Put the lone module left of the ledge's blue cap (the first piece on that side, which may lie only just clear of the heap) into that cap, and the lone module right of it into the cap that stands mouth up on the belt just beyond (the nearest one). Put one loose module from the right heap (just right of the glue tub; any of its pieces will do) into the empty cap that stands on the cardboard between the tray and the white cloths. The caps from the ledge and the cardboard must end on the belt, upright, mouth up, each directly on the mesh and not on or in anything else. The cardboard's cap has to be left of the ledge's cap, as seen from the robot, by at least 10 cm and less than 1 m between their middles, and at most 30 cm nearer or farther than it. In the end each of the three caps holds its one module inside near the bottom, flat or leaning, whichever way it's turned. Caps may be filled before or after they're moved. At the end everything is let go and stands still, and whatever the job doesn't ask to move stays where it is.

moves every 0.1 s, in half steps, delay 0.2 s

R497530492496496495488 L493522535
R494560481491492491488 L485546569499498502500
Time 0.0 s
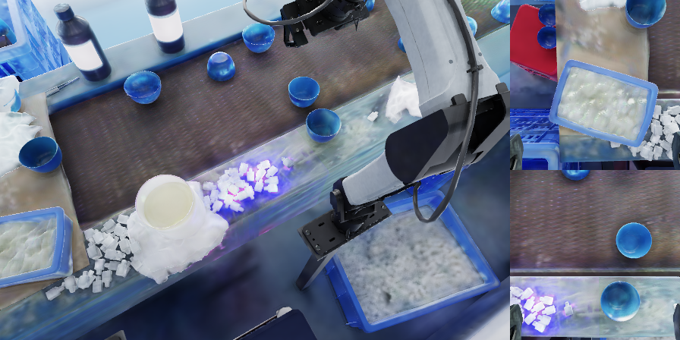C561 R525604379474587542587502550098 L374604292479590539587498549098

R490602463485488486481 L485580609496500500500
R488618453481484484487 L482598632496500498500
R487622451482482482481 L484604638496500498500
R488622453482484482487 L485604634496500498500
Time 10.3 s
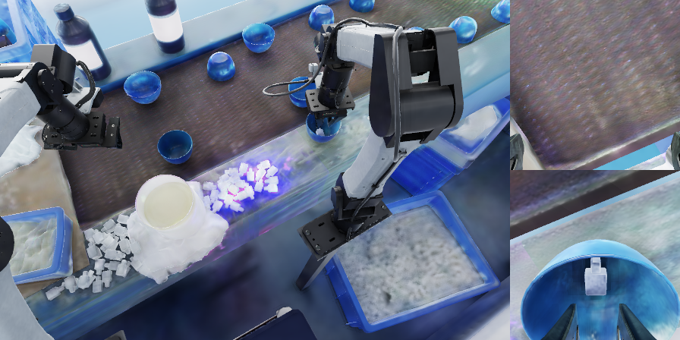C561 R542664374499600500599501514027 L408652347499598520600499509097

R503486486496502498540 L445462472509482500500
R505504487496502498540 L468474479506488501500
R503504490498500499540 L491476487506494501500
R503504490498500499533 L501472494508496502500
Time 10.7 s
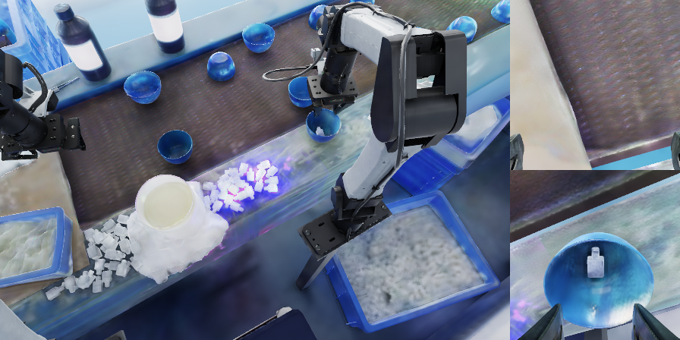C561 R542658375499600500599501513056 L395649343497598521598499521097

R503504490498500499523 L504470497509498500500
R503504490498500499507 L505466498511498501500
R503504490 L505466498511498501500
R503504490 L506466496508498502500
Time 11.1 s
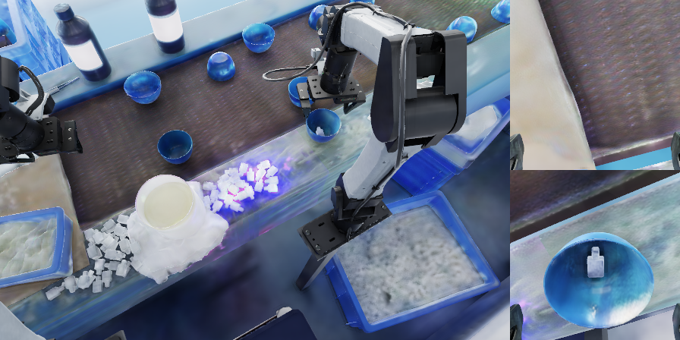C561 R542658375499600500599501513098 L394650342496598520598499522097

R503504490 L504470500508498502500
R504504493 L502480501
R502500496 L502494501
hold
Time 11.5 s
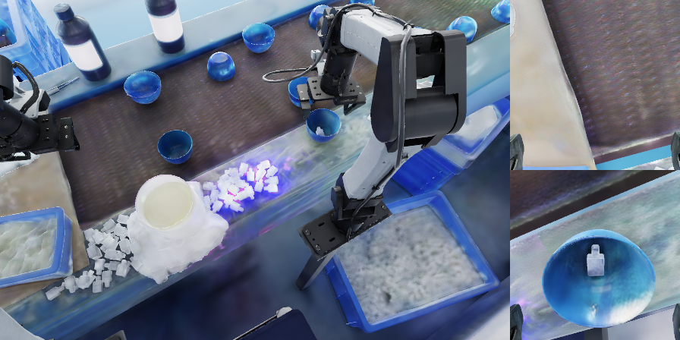C561 R542659374499600499599501513098 L394646342495597524597499523097

hold
hold
hold
hold
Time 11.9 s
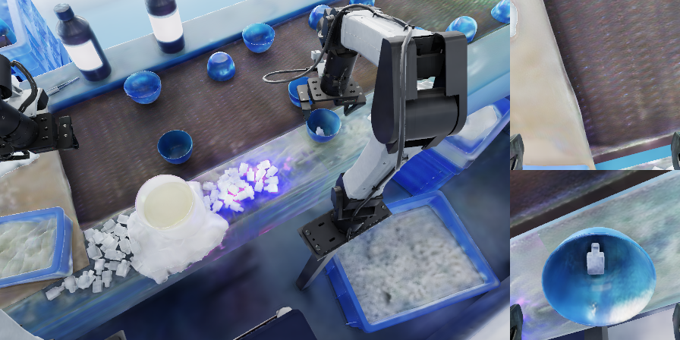C561 R542659374499600499599501513098 L394646342495597524597499523097

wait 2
R502522505503500499500
R503542513506500501500
R503550513
R501546516
R497538514504500502500
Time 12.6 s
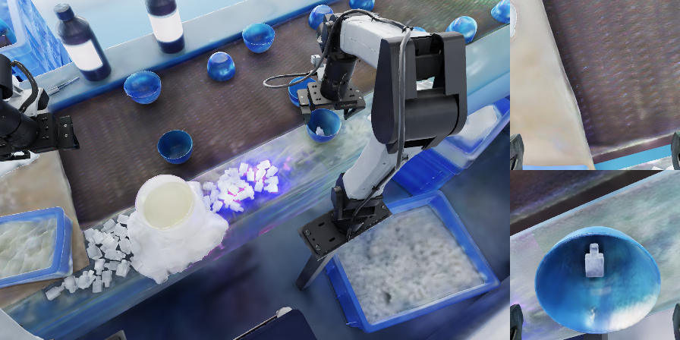C561 R543663372499600499599501513098 L394646342496597524597499523097

R498536508500498500500
R499526506
R497518505
R499512506
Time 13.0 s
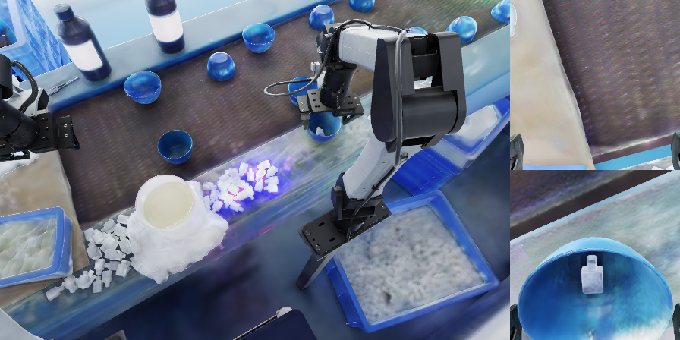C561 R543667373499600500599501512098 L394646342496597524597499523097

R499510506
R498510504
R499510502
R499508502
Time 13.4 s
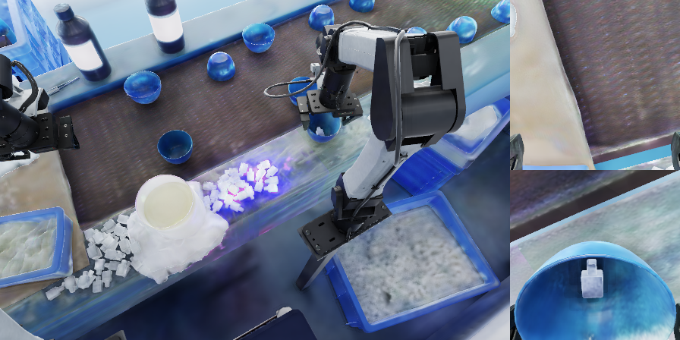C561 R543668373499600501599501512098 L394646342496597524597499523097

R499506502
hold
hold
hold
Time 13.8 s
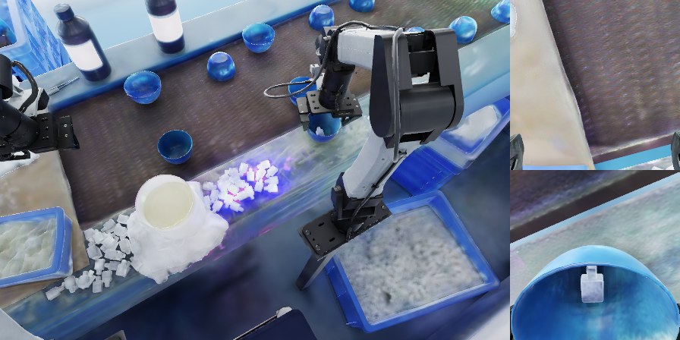C561 R543669374499600500599501513098 L394646342496597524597499523097

hold
R498500499498500499482
R498500499498500499482
R500500500500500500491
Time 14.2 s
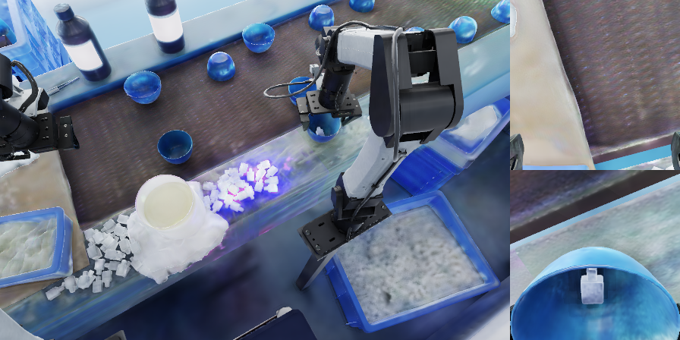C561 R543669374499600500599501513094 L394646342495597524597499523097

hold
R502496496498502499500
R502492492496500500500
R484470505498496499506
R464448518500492500500
R423454541500480500500
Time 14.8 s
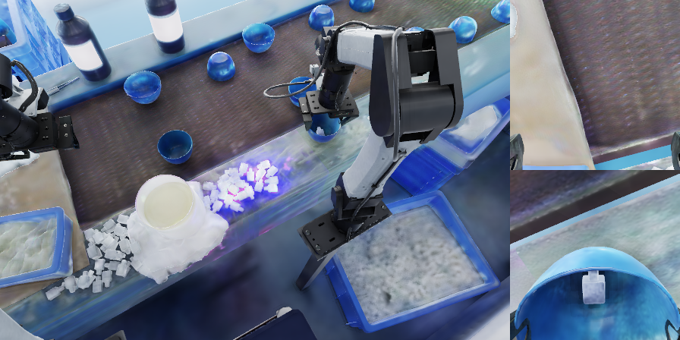C561 R543669373499600499599501513084 L394646342495597525597499523097

R389474555499470502500
R372496553494466499500
R373500552494468499500
R378498554497468501500
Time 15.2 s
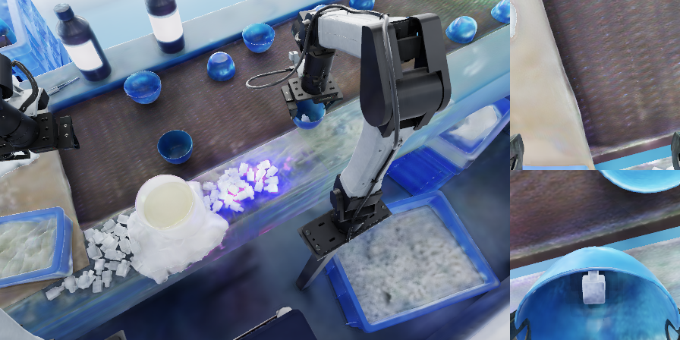C561 R527665382500600499595500530084 L394646342495597524597499523097

R383500557499468502500
R411520551503478504500
R438540542506488505500
R471544521504496505500
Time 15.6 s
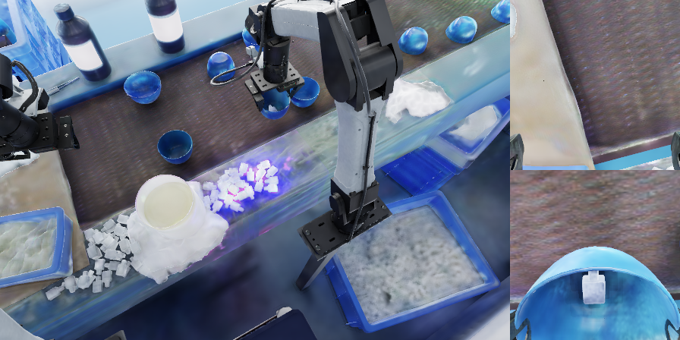C561 R510667391500600499589500545084 L394646342495597524597499523097

R485538512504498505500
R495530502501498503500
R498524495497500501500
R496516498
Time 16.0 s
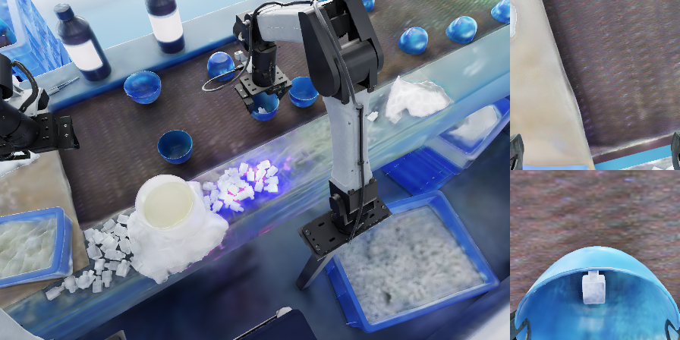C561 R505674393500600500587500548084 L394646342495597524597499523097

R496508498
R496504500
R496502498
R496502498
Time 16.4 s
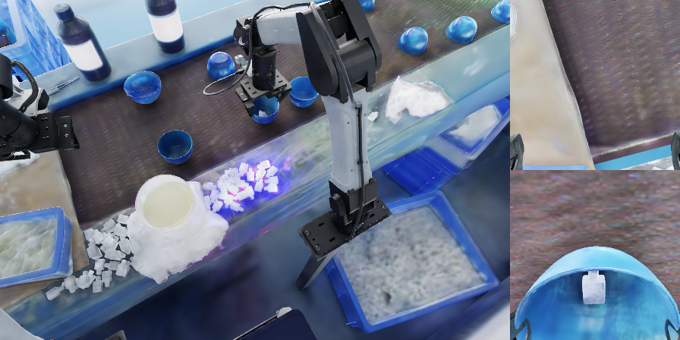C561 R505676393500600499587500549084 L394646342495597524597499523097

R496502498
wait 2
R499502497500500500515
R499500497500500500515
R505466491496500498509
R507430486
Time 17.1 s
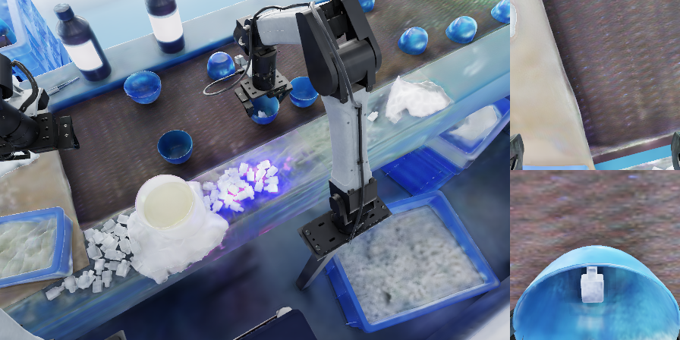C561 R505676393500600499587500549093 L394646342495597524597499523097

R540414491498524499500
R573406502504546502500
R620424503507570504500
R656450503510586503500
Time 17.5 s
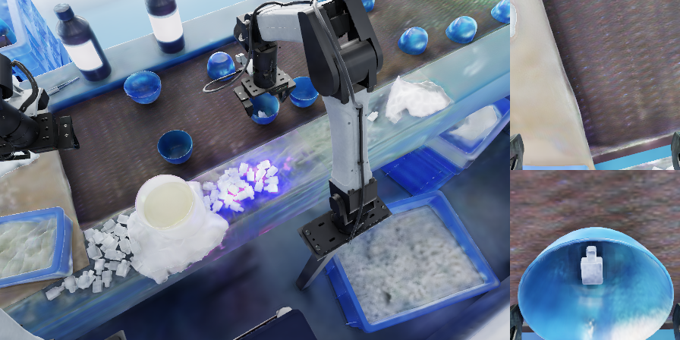C561 R507672392501600496589501545098 L394646342495597524597499523097

R667476489504592500486
R660484490504590500486
R653482495507588499477
R655478496507586499484
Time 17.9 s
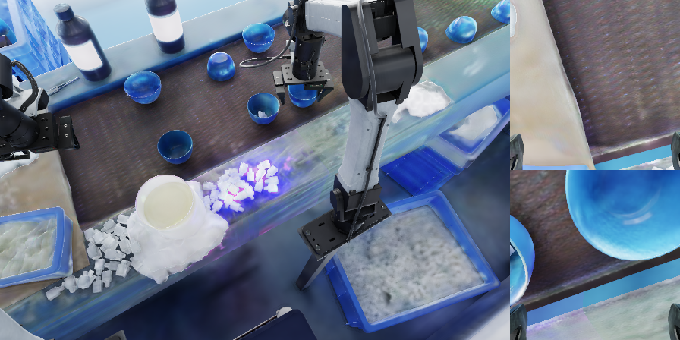C561 R532667391500600496600500504088 L394646342495597524597499523097

R654476498508586497477
R653478495508584497485
R634480497508574497478
R618482502508564497485
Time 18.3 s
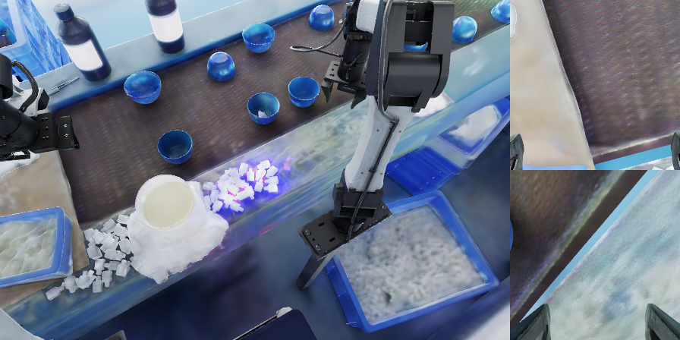C561 R561667390499600496588499452055 L394646342495597524597499523097

R575490507508540497492
R542502510506520496500
R516504508504508497500
R507502508
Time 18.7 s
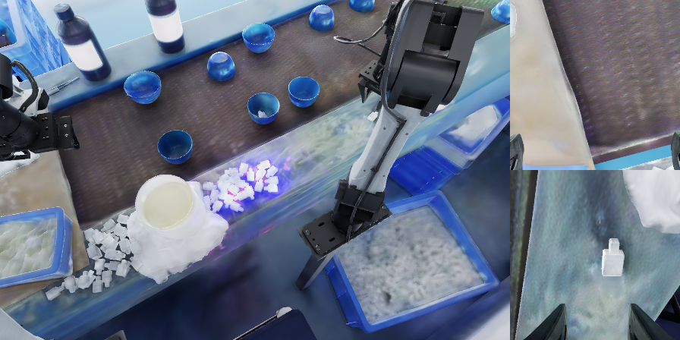C561 R575666389499600498573500432040 L394646342495597524597499523097

R504498505
R503498504
R504498502
R504498502
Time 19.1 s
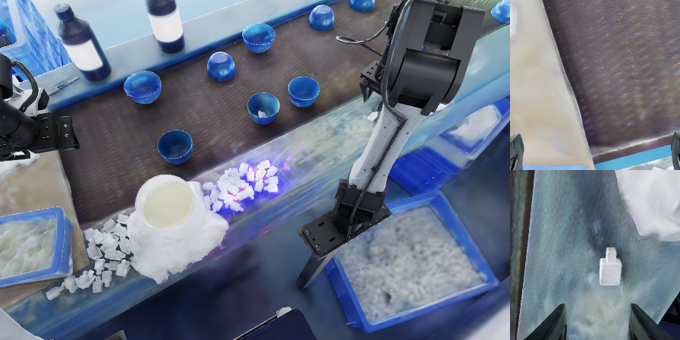C561 R576667389499600499572500430040 L394646342495597524597499523097

R504498502
R502498501
hold
hold
hold
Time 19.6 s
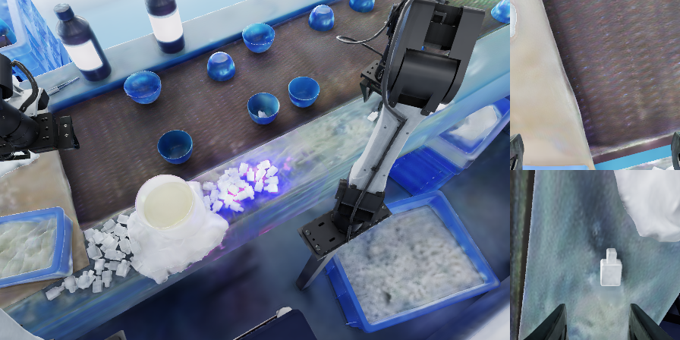C561 R576667390499600500571500430040 L394646342495597524597499523097

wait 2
R512518499503500499500
R521536498505502498500
R519548494
R513548496
R508540502503498499500
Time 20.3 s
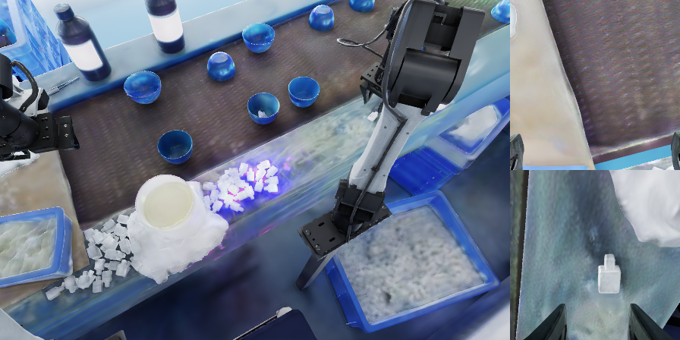C561 R578671389500600501570501428040 L394646342495597524597499523097

R504532505
R504526502500496500500
R502522496497496501500
R501516494
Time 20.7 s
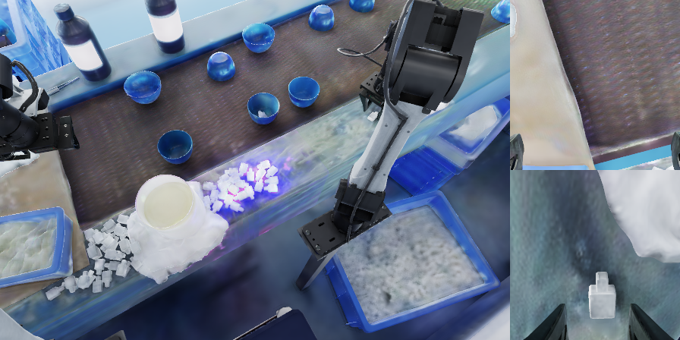C561 R578676389500600501570501428040 L394646342495597524597499523097

R501512494
R501508494
R501508494
R501508494
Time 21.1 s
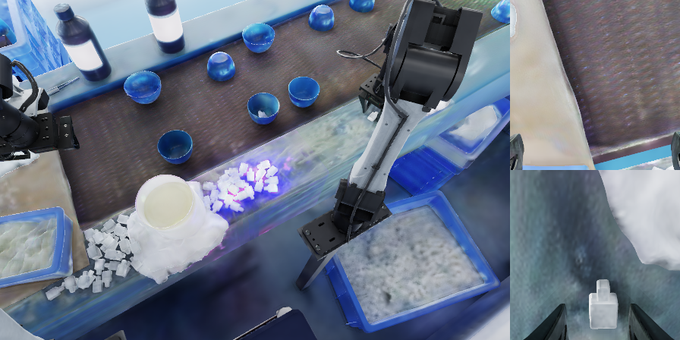C561 R578677389500600501570501428040 L394646342495597524597499523097

R501508494
R501506494
R502504496
hold
hold
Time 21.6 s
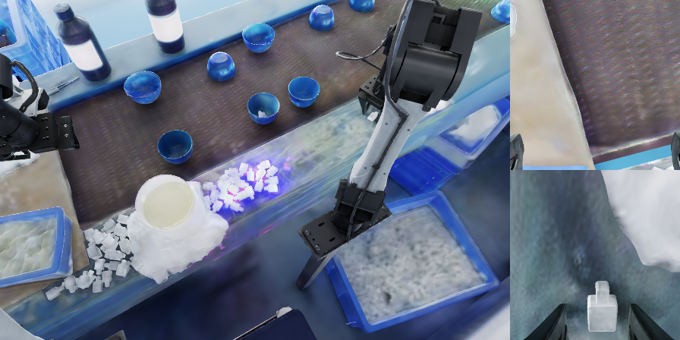C561 R578678388500600500571500429040 L394646342495597524597499523097

hold
hold
R500500500500500500469
R500500500500500500469
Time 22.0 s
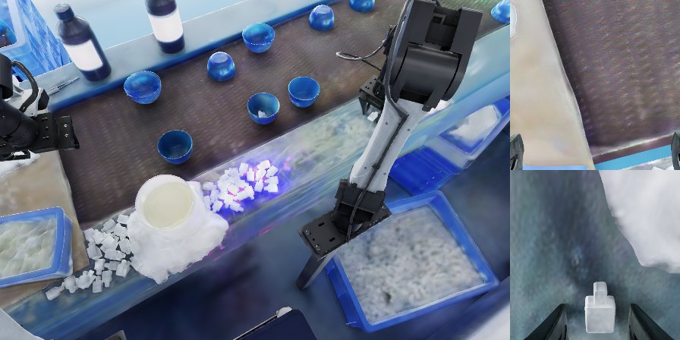C561 R578678388500600500571500429040 L394646342495597524597499523097

R500500500500500500485
R500500500500500500494
R497496496499500502494
R496490494497500501494
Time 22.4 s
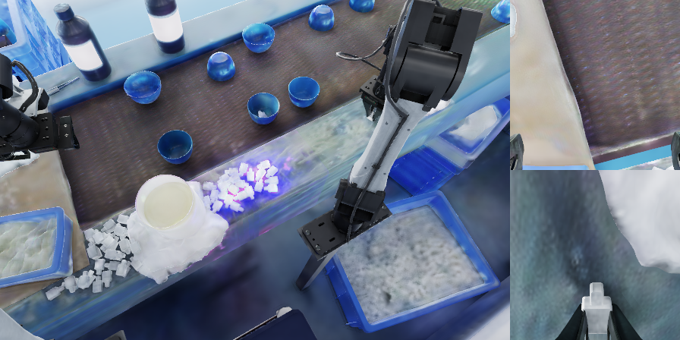C561 R578678388500600500571500429016 L394646342495597524597499523097

R495458488495500502490
R491428482492500503490
R470396510497504501504
R450376537508508497500
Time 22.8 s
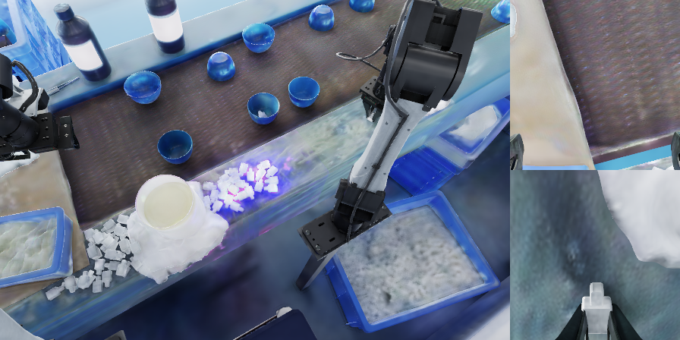C561 R578676386498600496571499429016 L394646342495597524597499523097

R405404555508510497500
R366444555503510499490
R352474548497510501490
R358488549495512502504
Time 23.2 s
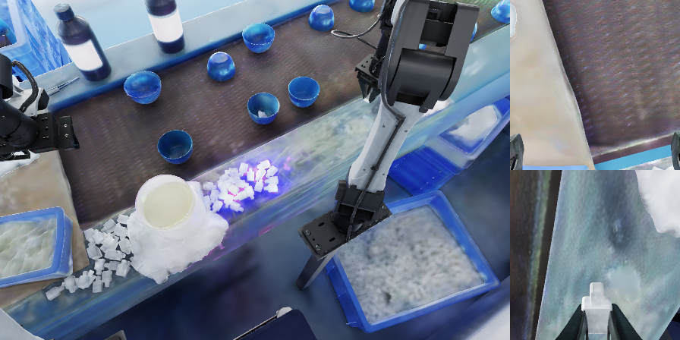C561 R567663395500600501571500430016 L394646342495597524597499523097

R367494553496514500500
R371492555497514501500
R388494553502510501490
R403498549504506502490
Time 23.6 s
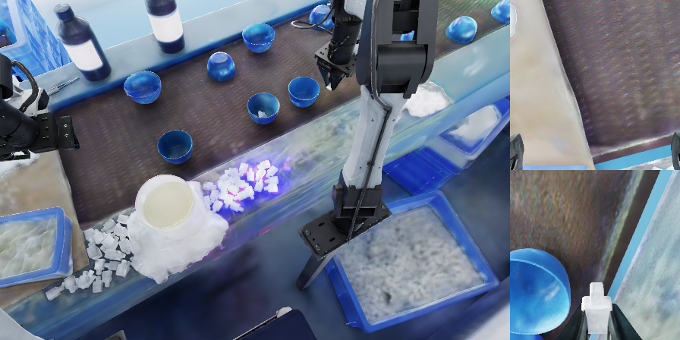C561 R544664405500600499572499430016 L394646342495597524597499523097

R442508526502506501504
R469516509497504501500
R487508498
R491502500500504500490
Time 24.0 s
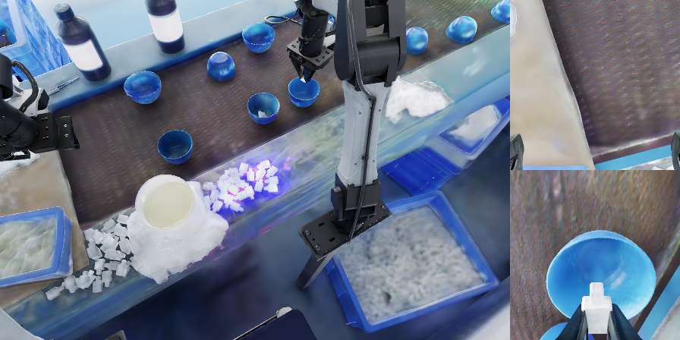C561 R532666410501600500572499431016 L394646342495597524597499523097

R491498500
R493498501502504501504
R494498499
R494498499
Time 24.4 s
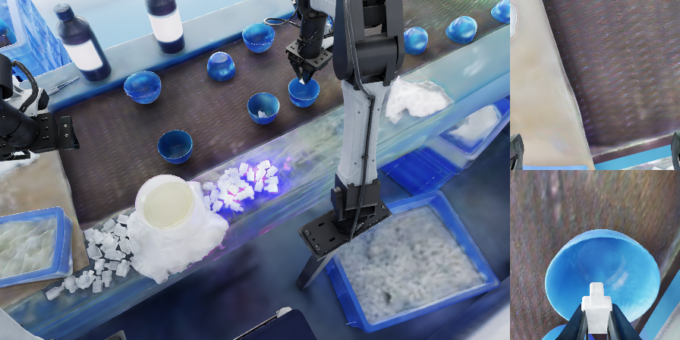C561 R532667410501600499572499430016 L394646342495597524597499523097

R494496499500502500490
R496496500
R496496500500500500504
R496496500
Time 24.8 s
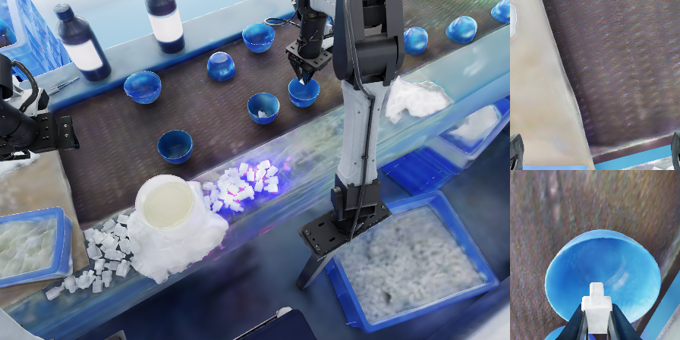C561 R532667410501600499570499429016 L394646342495597524597499523097

R496496500
R497496501500498500490
hold
R500496500500500500504
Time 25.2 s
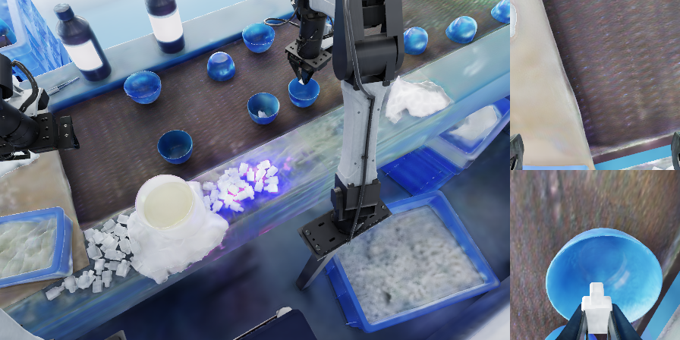C561 R532667410501600499570499429016 L394646342495597524597499523098

hold
hold
R499498502502500501490
hold
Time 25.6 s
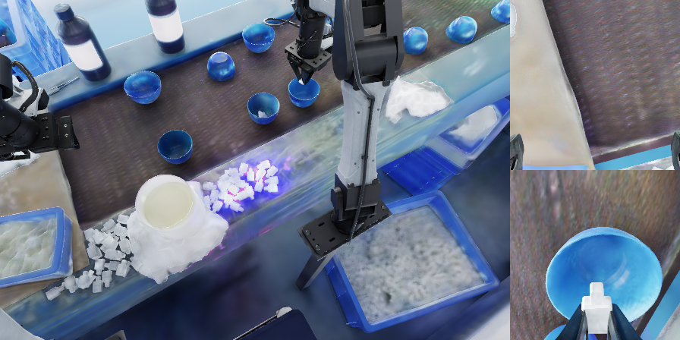C561 R532667410501600499570499429016 L394646342495597524597499523098

R500498500502500501504
R501526503504500502500
R502552505508500502500
R502574501506500501490
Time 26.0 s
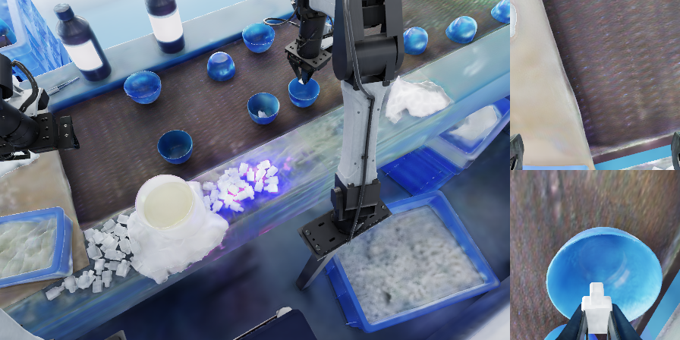C561 R532667410501600500570499429016 L394646342495597524597499523098

R501580503
R502564505504500502504
R502554501500500500500
R503540499
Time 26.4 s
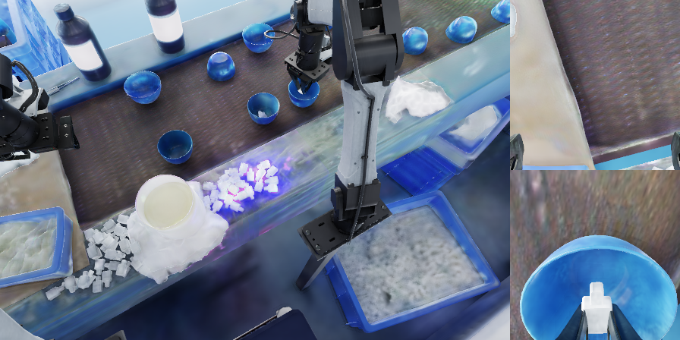C561 R532676409500600500570500429016 L394646342495597524597499523098

R502526496497500501490
R502520496497500501514
R503516495497500501512
R506484485494500499508
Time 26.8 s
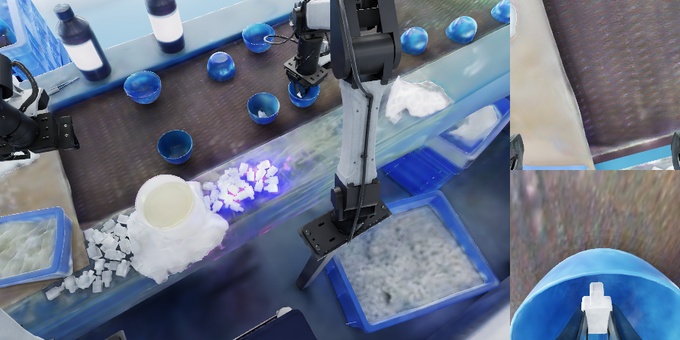C561 R532679409500600500570500429018 L394646342495597524597499523098

R506450476489500499500
R502416474494494499500
R496388478499488502500
R467412438505456503500
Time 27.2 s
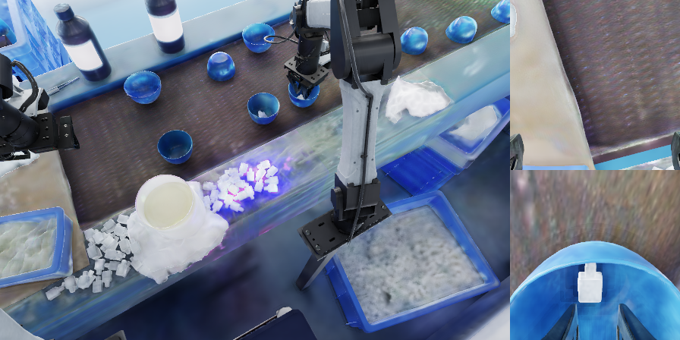C561 R532675408501600497570497429027 L394646342495597524597499523098

R437444400510426503500
R422480359504412502505
R423496357502410501505
R431498371504416502509
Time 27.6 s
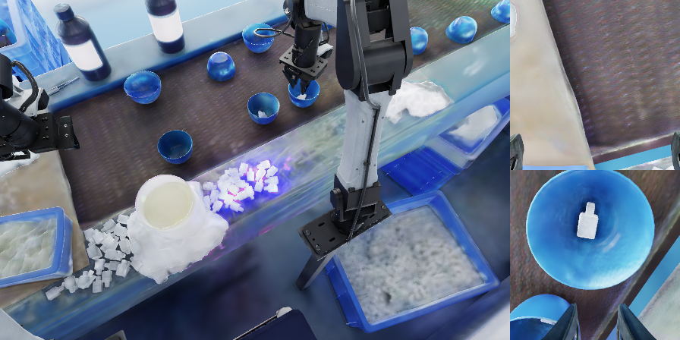C561 R524665393501600498587499451028 L394646342495597524597499523098

R437498373504418505506
R437496373504420505509
R438498372504422505506
R445500389503432504509
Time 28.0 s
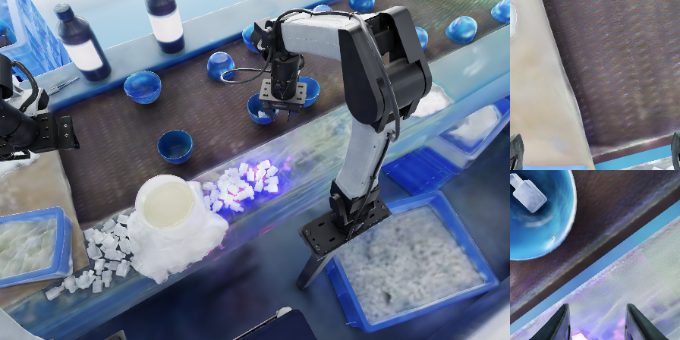C561 R514664372502600498599498488038 L394646342495597524597499523098

R455504403501442503506
R473514443501464503500
R486522470503482504500
R495518493503492504500
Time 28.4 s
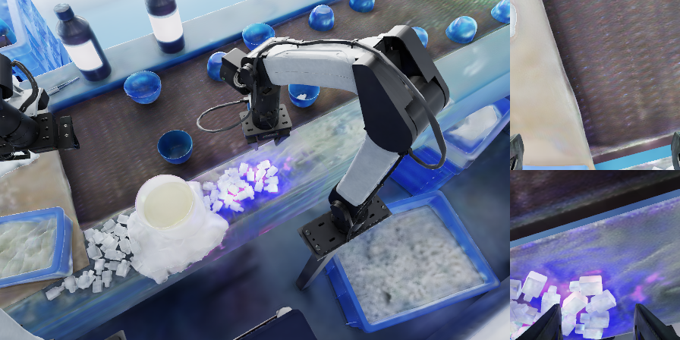C561 R505664352502600498596499528047 L394646342495597524597499523098

R497512501502496505500
R496506503502498505500
R499506502
R500506500
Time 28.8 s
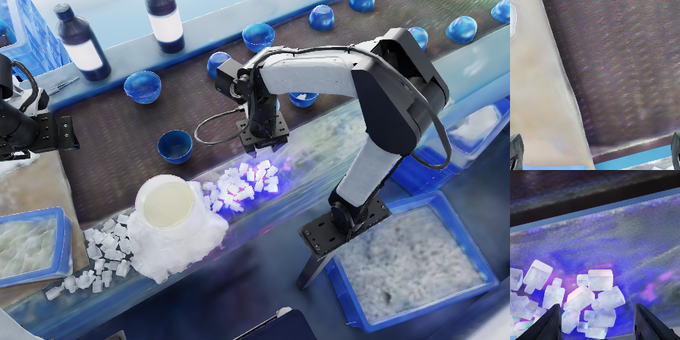C561 R504666351501600499595499530047 L394646342495597524597499523098

R501506498
R501504498
hold
hold
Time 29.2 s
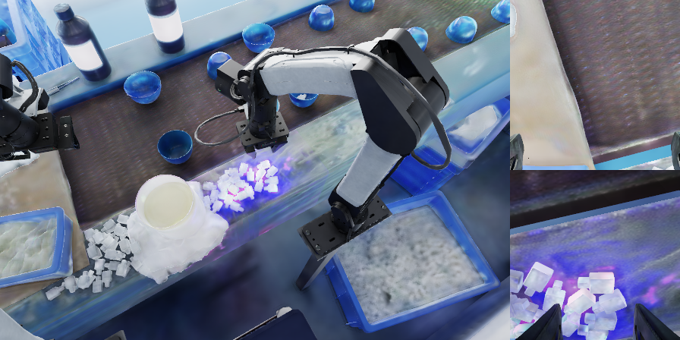C561 R504667351501600499595499530047 L394646342495597524597499523098

hold
hold
hold
hold
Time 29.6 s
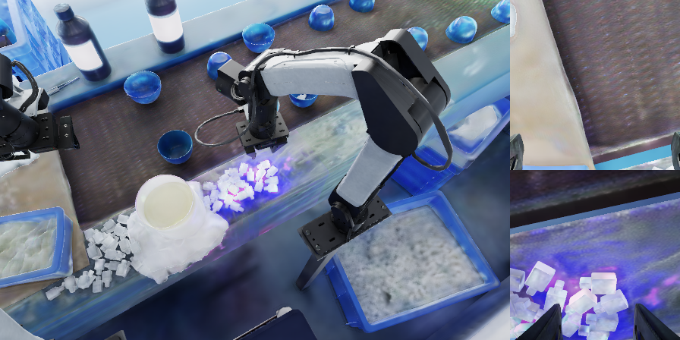C561 R504667351500600499595501531047 L394646342495597524597499523098

hold
R501524498504502502500
R500550496504504505500
R503552495504504502500
R496538500
R487522507
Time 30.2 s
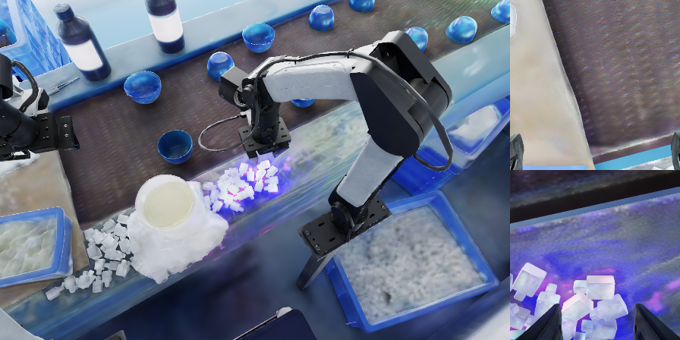C561 R506673349500600499595500531047 L394646342495597524597499523098

R490520506502504501500
R495520504
R497522501
R502524496
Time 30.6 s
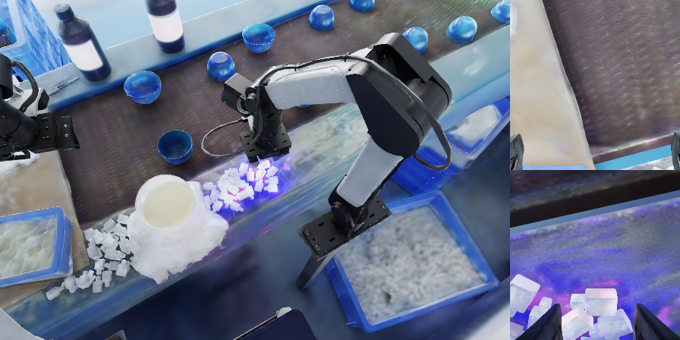C561 R505674350497600501595502530047 L394646342495597524597499523098

R503522495496502494500
R502518496496502494500
R499514497
R499510497
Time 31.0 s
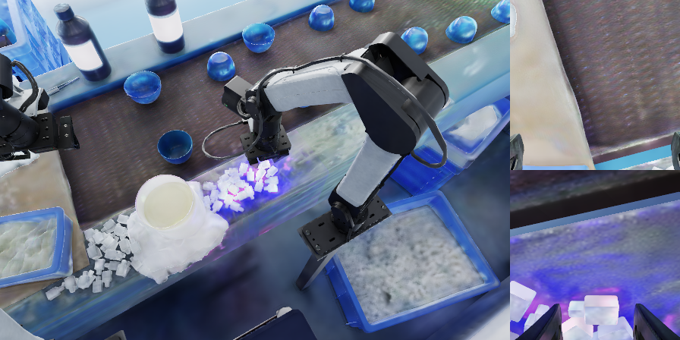C561 R505677350498600500595501530047 L394646342495597524597499523098

R498508499
R500508500
R500506500
hold
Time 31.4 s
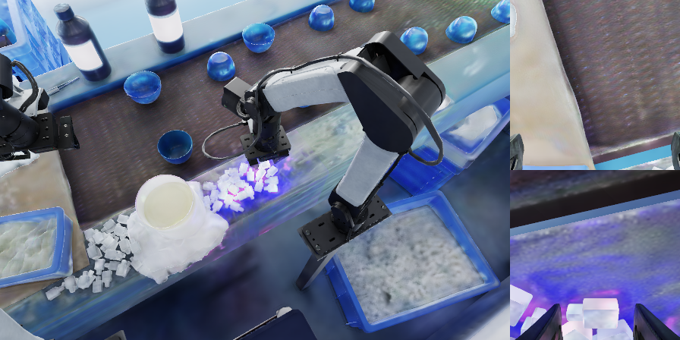C561 R506677350499600499595501530047 L394646342495597524597499523098

hold
hold
hold
hold
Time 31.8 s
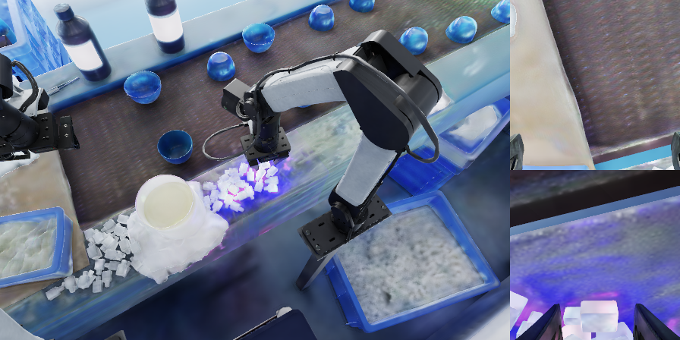C561 R506678349500600499596500529047 L394646342495597524597499523098

hold
hold
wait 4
R500500500500500500476
R500502500500500500476
